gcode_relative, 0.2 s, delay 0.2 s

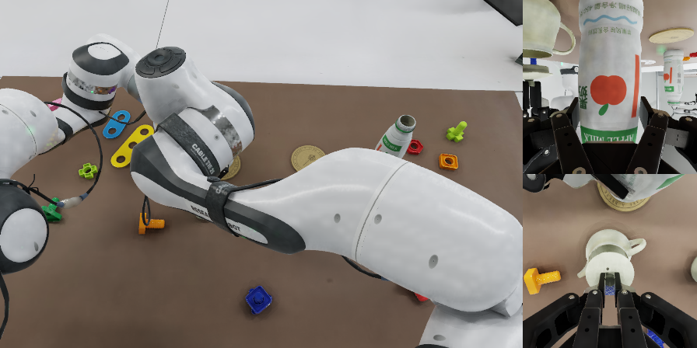R 513 141 116, 0 -1 -100, 5 -100 1, 13. L 635 124 135, -49 -81 -31, 85 -52 3, 65. Camera 167 0 762, 51 2 -86, 4 -100 0

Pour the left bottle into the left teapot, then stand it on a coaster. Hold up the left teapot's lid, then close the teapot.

T1 G91 G1 X0.4 Y0.1 Z-0.4 A0.0 B0.0 C0.0 S0.5
T2 G91 G1 X-0.6 Y-0.2 Z-0.1 A0.0 B0.0 C0.0 S25.6
